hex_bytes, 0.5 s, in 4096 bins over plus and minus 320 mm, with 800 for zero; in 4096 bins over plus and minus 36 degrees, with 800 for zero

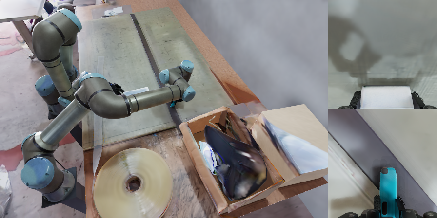R 70 967 796, -20 98 -2, -90 -17 39, 19. L -269 977 860, 63 75 21, -31 -1 95, 61. Camera 998, 0 80 60, 100 0 0

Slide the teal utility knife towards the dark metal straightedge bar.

8177E97FE800800800FFF800800800800800800C61
